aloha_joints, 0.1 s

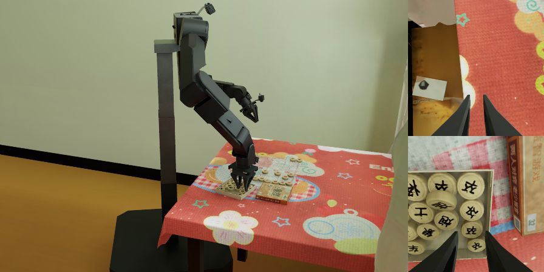R joints 10 64 36 -77 -31 27 33, 283 -496 33, 1 -1 -100, 73 -68 1, 32. L joints 4 -23 -35 98 21 2 -54, 475 108 112, 47 -31 -83, -54 -84 0, 16. Torso joints 0. Base. Camera -47 -1969 797, 11 93 -34, 99 -12 0
[0.064, -0.396, -0.602, 1.709, 0.367, 0.037, -0.935, 0.16, 0.170, 1.125, 0.631, -1.335, -0.549, 0.476, 0.574, 0.32, 0.000, 0.000, 0.000, 0.000]

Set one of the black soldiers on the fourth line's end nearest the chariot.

[0.064, -0.396, -0.602, 1.709, 0.367, 0.037, -0.935, 0.16, 0.169, 1.125, 0.633, -1.335, -0.548, 0.476, 0.586, 0.31, 0.000, 0.000, 0.000, 0.000]
